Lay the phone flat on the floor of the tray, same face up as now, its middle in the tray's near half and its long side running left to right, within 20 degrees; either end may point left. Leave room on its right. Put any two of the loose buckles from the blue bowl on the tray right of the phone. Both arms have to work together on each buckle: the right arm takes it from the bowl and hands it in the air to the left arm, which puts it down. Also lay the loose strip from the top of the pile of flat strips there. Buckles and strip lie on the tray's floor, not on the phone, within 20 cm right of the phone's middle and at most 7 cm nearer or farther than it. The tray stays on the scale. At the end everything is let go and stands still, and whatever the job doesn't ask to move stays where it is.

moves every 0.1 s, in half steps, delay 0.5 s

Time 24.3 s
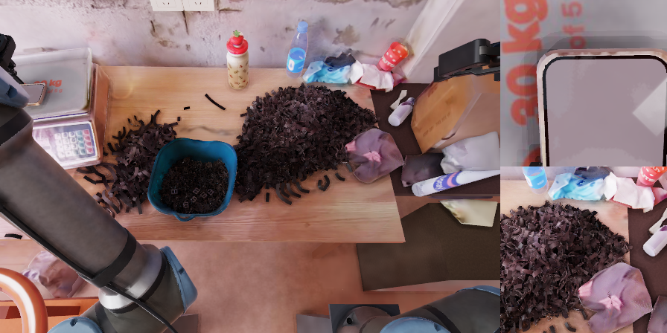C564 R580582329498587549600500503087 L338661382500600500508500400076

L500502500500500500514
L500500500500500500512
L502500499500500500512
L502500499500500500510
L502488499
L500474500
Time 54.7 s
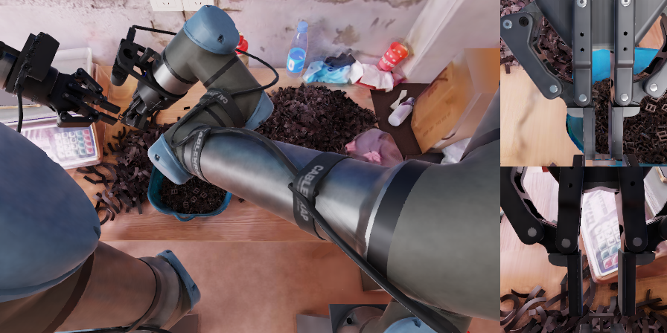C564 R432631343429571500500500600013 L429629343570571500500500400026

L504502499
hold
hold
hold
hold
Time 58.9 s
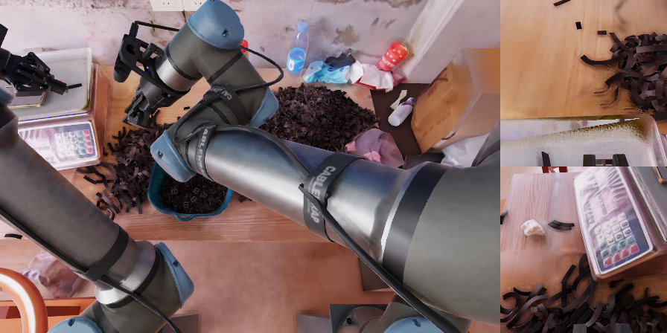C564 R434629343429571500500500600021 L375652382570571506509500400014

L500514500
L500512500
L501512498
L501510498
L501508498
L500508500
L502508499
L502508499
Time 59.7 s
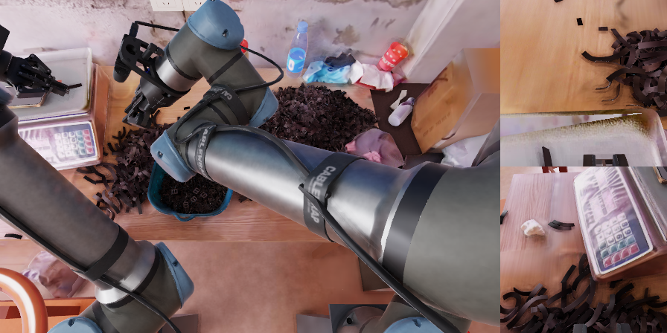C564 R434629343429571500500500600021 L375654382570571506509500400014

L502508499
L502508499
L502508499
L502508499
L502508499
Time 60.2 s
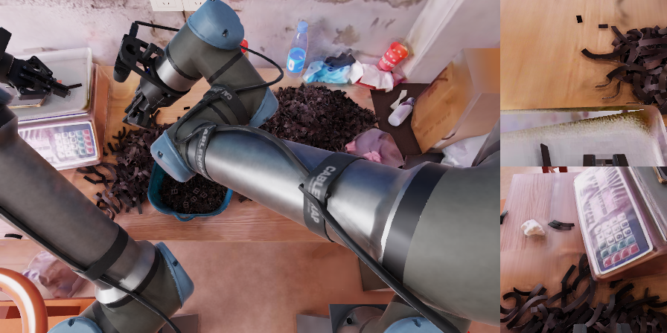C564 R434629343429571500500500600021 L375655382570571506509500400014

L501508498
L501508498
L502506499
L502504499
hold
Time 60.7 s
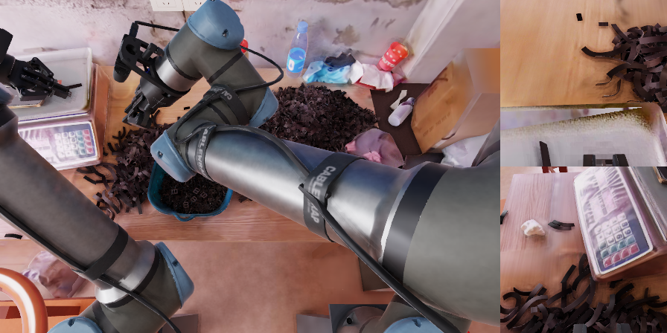C564 R434629343429571500500500600021 L375657382570571506509500400014

hold
hold
L502502499499500498514
L500502500500500500513
L500500500500502500513
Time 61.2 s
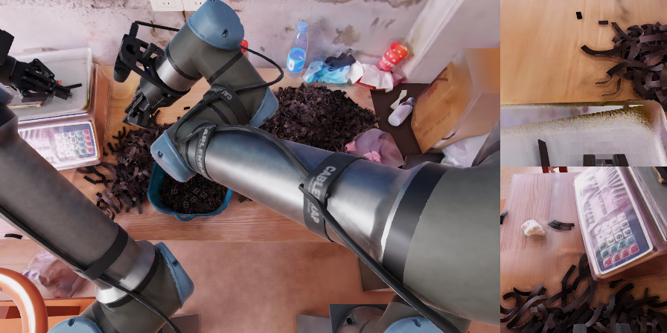C564 R434629343429571500500500600021 L375657382570571506509500400014

L498498501500502500507
L491488498
L483484499
L475478499
L475478499
L474478497
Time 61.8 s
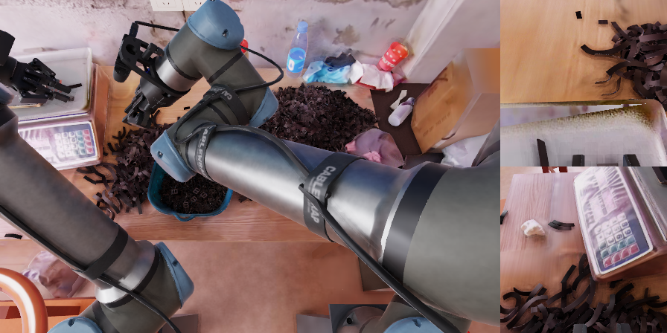C564 R434629343429571500500500600021 L375657382570571506508500400027

L477480498
L487488497
L494496500
hold
hold
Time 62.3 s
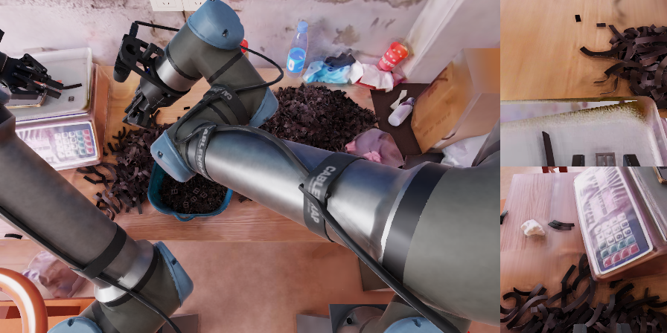C564 R434629343429571500500500600021 L371653381571571505508500400027

R505514495496502495500
R519548478482512482500
R541592455466526462500
R568630431453538445500
R594644413451546431500
R620642402455552423500
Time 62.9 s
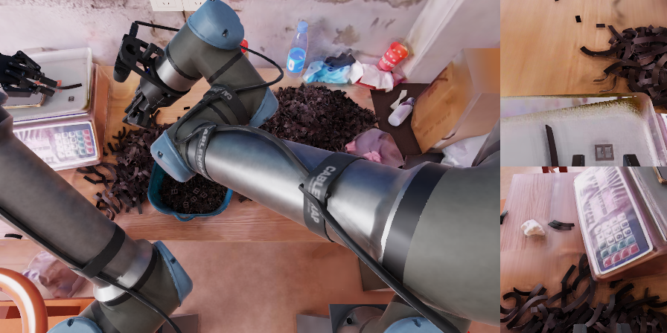C564 R434629343430571500500501600021 L369652381571571505508500400027

R634624400463550421500
R633598411473544427500
R613568429483534438500
R576540454492522458500
R535518478497510482500
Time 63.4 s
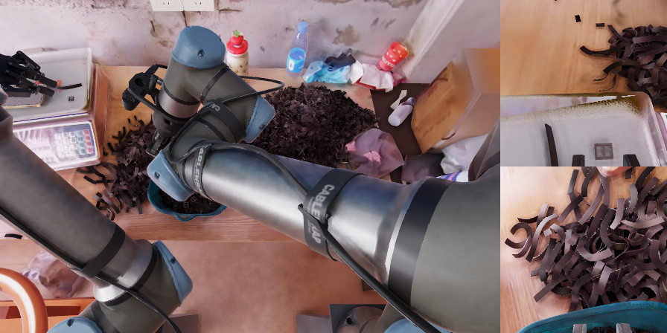C564 R451656328464593489535524590021 L369652381571571505508500400027

R510506493
hold
hold
hold
hold
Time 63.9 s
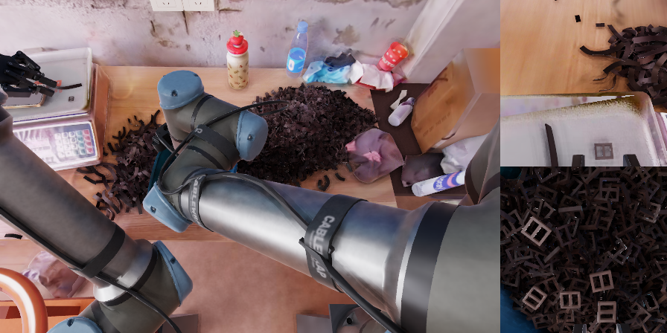C564 R473671314501598481565514575021 L369652381571571505508500400027

R500504500
R500508500
R500510500
R500512500
R500510500499500498500
R500510500
R502510499
R500508500
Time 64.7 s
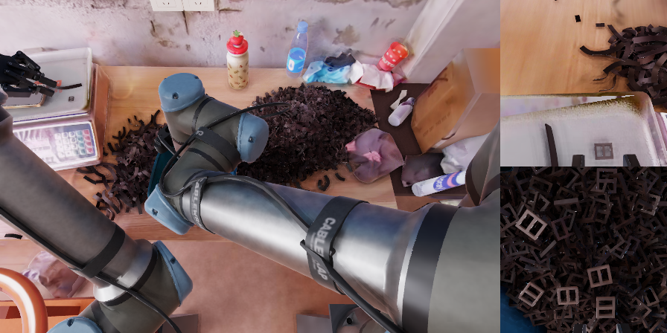C564 R473671313501598480565514575021 L369652381571571505508500400027

R500508500498498499500
R500508500
R500508500
R500508500
R501508502
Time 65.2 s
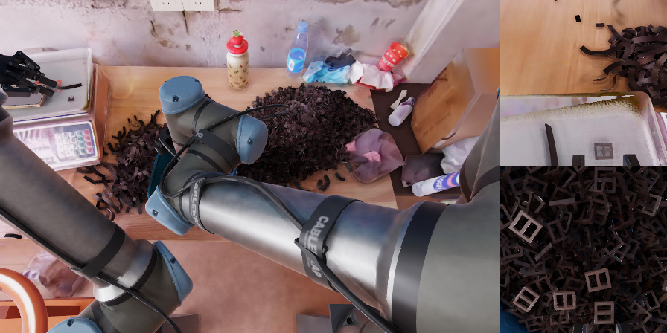C564 R473673314501598480565514575021 L369652381571571505508500400027

R501510502
R500508500
R500508500
R500508500
R500506500
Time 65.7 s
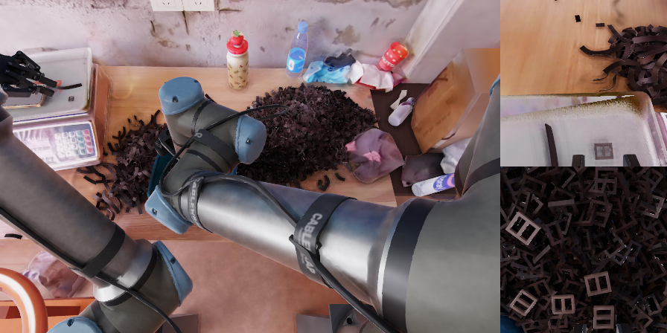C564 R473674314502598479564515575021 L369652381571571505508500400027

R500504500
hold
hold
R502502499499500498478
R502502499499500498478
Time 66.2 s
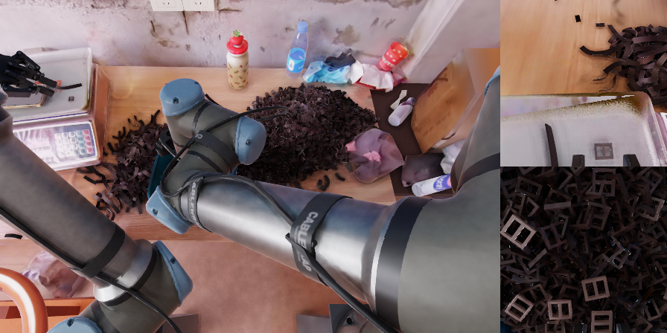C564 R473675314502598479564515575021 L369652381571571505508500400027

R500502500499500498478
R498500501500500500488
R498500501500500500488
R500500500500500500488
hold
hold
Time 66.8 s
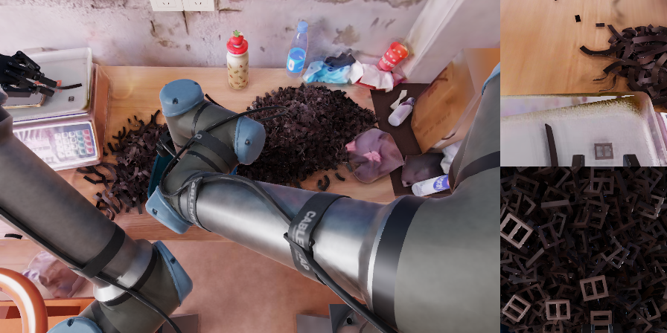C564 R473676314503598479564514575011 L369652381571571505508500400027

hold
hold
R500488500
R500476500
R500464500
R498472501
R498484501
R500494500
R500496500
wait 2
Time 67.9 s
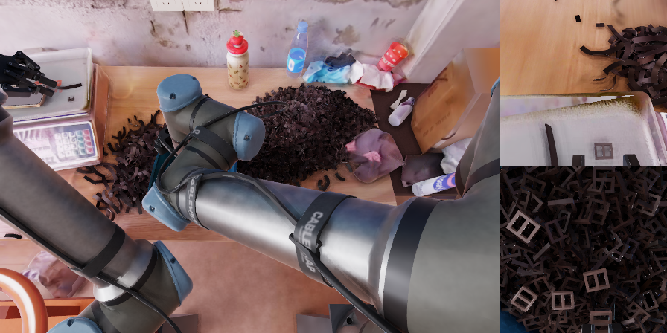C564 R473671314503598479564514575011 L369652381571571505508500400027

hold
R491496505502498506490
R468488517503492518490
R433472535507482533490
R406454556512474549490
R387436569519466559490
R381418579527460565490
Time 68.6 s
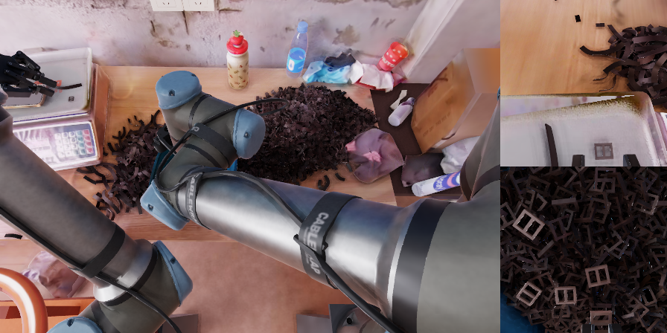C564 R473671314502598479564514575011 L369652381571571505508500400027

R385400580534458567490
R398388579539458566490
R416386571542460559490
R436394560541466549490
R456414544533474536490
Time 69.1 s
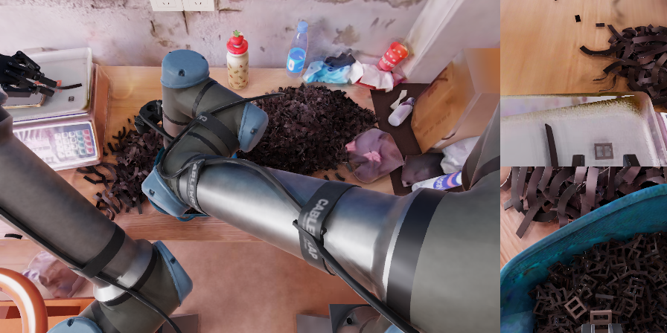C564 R452659326469594487539525589011 L369652381571571505508500400027

R474446526521484523490
R489478511509492510490
R497498505
hold
hold
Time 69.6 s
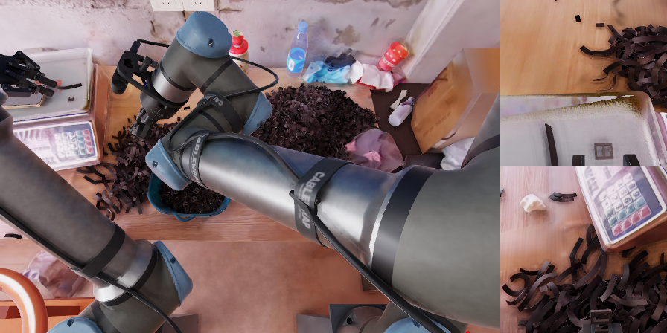C564 R433634341433574499503504600011 L369652381571571505508500400027

hold
hold
hold
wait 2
L513490494
L545464477
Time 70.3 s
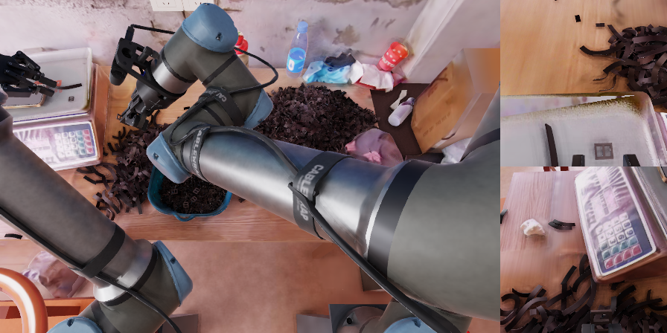C564 R432631343430571499499500600011 L369652381571571505508500400027

L594430449500502500500
L638404422502506501500
L669398398502508501500
L682408380500508500500
L682426372500508500500
L665448377500506500500
L633468398
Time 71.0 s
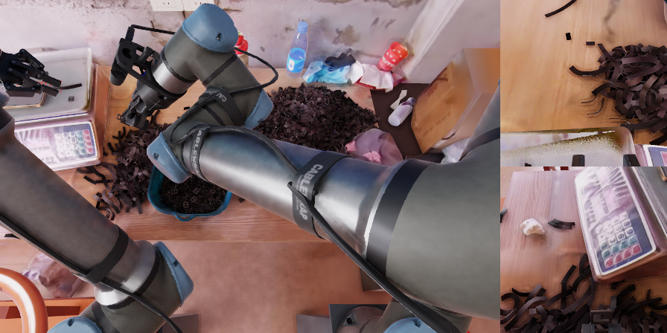C564 R432631343430571499499501600011 L383642373571570504507499400027

L585484432500502500500
L539494468
L510498493
hold
hold
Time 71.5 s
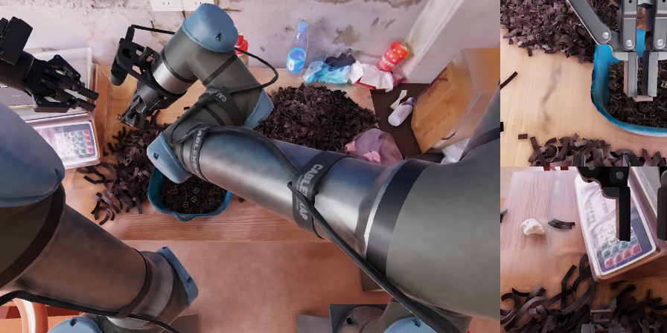C564 R432631343430571499499501600011 L421626347571571501501500400027

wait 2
L504504499
L506506498
L508508500
L508506500
L508506500
L506506500
L506504500
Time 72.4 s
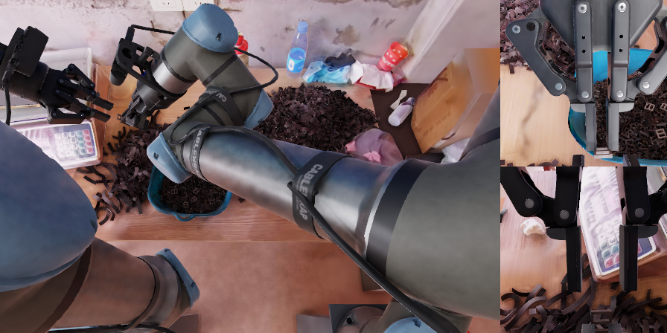C564 R432631343430571499499501600011 L426626343571571500501500400027

L504504501
L504504499
L504504499
L506504498
L506504500
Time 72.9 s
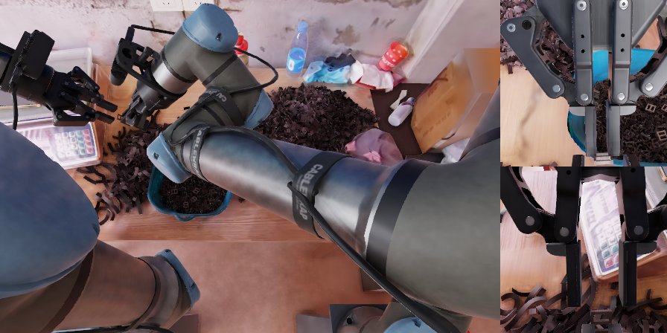C564 R432631343430571499499501600011 L428627343571571501501500400027

L506504500
L504504501
L504504499
L504502501
L506504500
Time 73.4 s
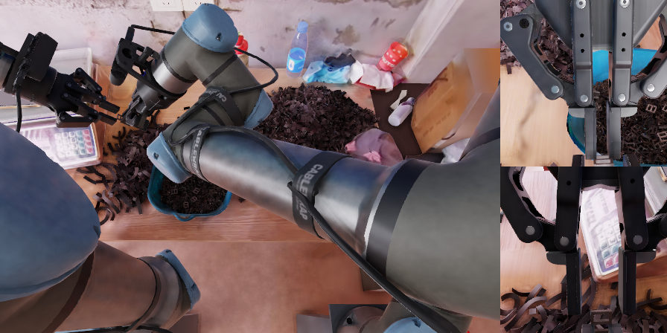C564 R432631343430571499499501600011 L428628343571571500501500400027

L504502501
hold
hold
hold
hold
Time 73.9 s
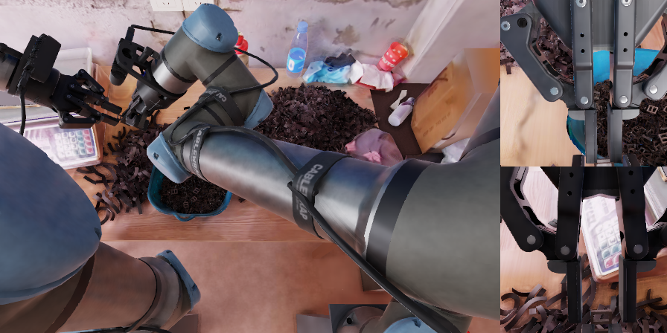C564 R432631343430571499499501600011 L429629343571571500501500400027

L500500500500500500473
L500500500500500500473
L500500500500500500474
L500500500500500500488
L500500500500500500488
L500500500500500500488
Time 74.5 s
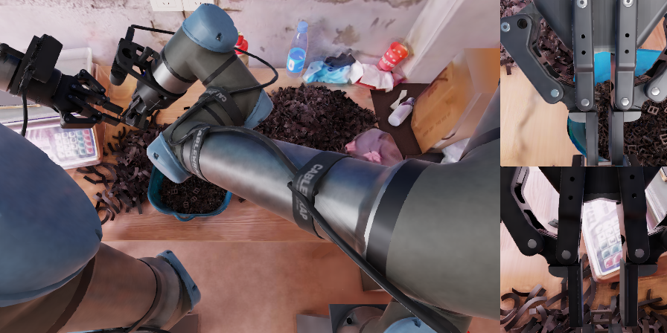C564 R432631343430571499499501600011 L430629343571571501501500400027

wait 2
R499500498500500500514
R499498498500500500510
R501498498500500500510
hold
R508490500 L492492500
R516482500 L483484499
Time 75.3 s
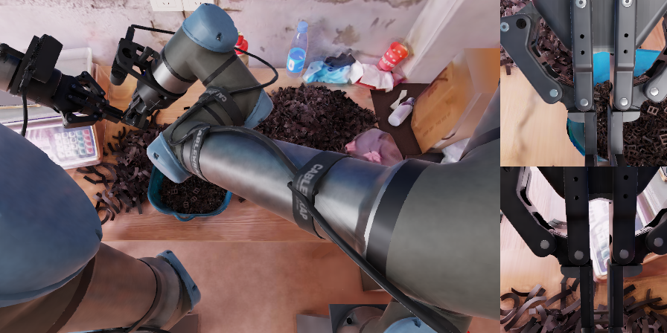C564 R432631343430571499499500600011 L430629343571571500501500400012

R515484500 L484484500
R509492502 L492494500
hold
hold
hold
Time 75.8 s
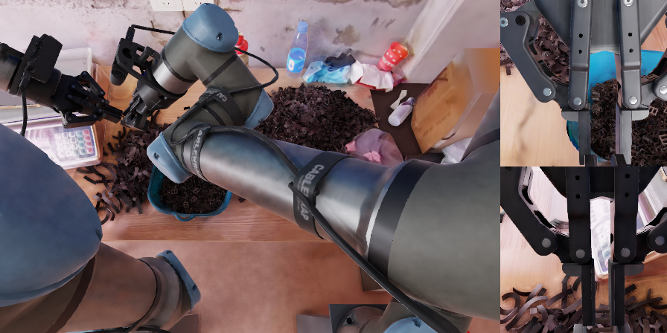C564 R433630343430571499499501600021 L429628343571571501501500400012

hold
L486500510
L451504539
L401514578500496500490
L354530610
L321552625500492500490
L307572625500492500490
L310590614500492500490
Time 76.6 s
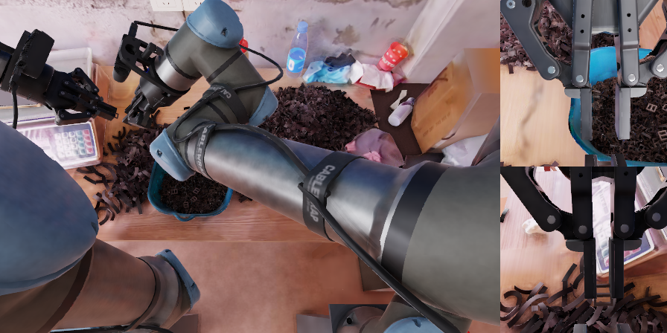C564 R434629343430571499499501600021 L425627345571571500501500400012

L329596594500494500490
L364588570
L414562541
L461530517
L490508503
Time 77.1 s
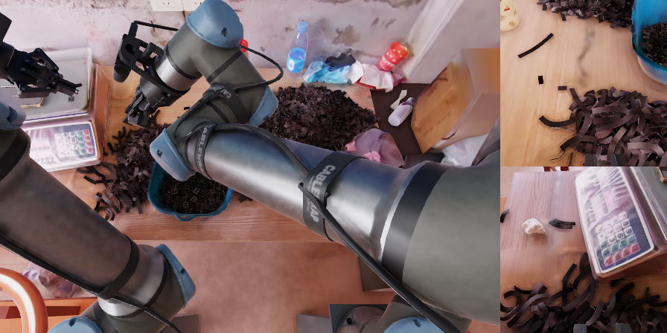C564 R434629343430571499499501600021 L386640372570571504506500400012

hold
hold
hold
L500504500
L500508500
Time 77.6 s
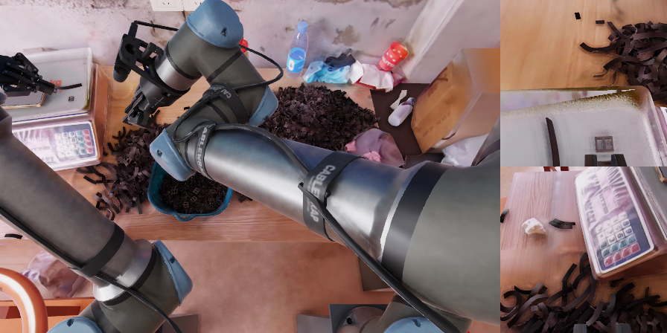C564 R434629343430571499499501600021 L368652381571571505508500400012

L500512500
L501514498
L501512498
L502510499
L500510500
L502510499
L502508499
L502508499
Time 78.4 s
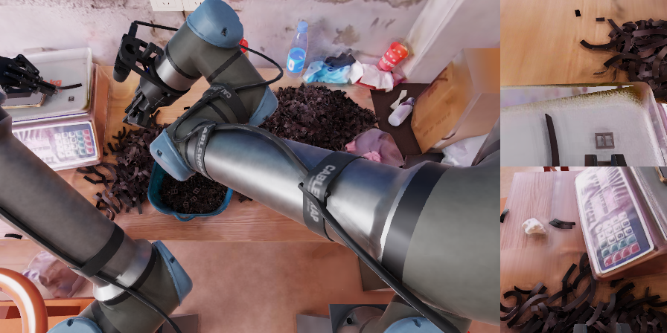C564 R434629343430571499499501600021 L368654381570571505508500400012

L502508499
L502508499
L502508499
L502508499
L502508499
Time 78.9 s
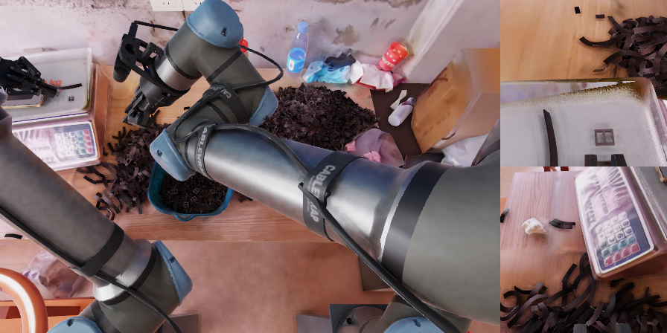C564 R434629343430571499499501600021 L368655381570571505508500400012

L502506499
L502506499
L502508499
L502506499
L502504499
